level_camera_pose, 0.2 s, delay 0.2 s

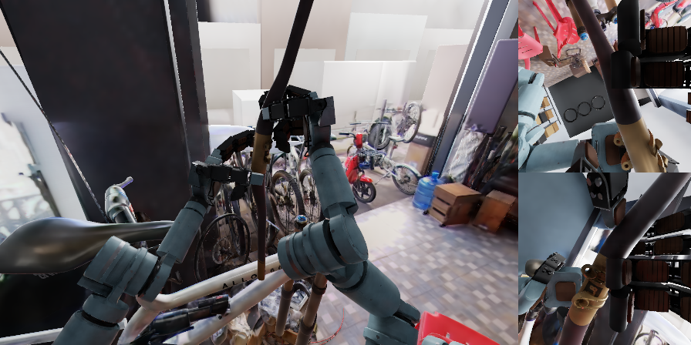R 5 78 448, -100 1 6, -6 0 -100, 22, tips -68 -80 100, -75 -114 113, -52 -123 110, -14 -81 61, 5 -92 53. L -4 208 448, 98 11 -17, 18 -3 98, 143, tips -81 48 121, -116 207 90, -91 219 86, -12 82 60, 8 92 53. Base. Head -15 25. Camera 1697, 0 44 90, 100 1 0
R501520362400501506494500400022t500500500i500500500m500500500r500500500l500500500 L499552362598511483518497598143t500500500i500500500m500500500r500500500l500500500 B500500500 E500500

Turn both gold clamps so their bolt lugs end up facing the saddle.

R501520362400501506494500400000m500501500 L499552362598511483518496598101t504514495i519465522m517466523
